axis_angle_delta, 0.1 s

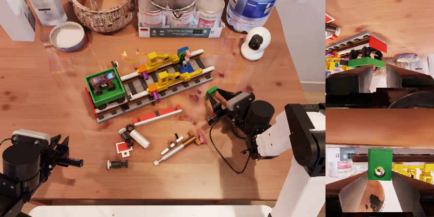R 429 -185 41, 80 54 -26, -56 83 -2, 36. L 229 240 130, 80 -13 -58, 17 99 0, 20. Camera 3 -4 784, 45 -2 -90, 2 -100 3

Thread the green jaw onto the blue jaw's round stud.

right position: 0.1 0.1 -0.2; rotation: -0.42 -0.77 0.49 0.5; gripper: 2.3
left position: 0.0 0.0 0.0; gripper: 2.0
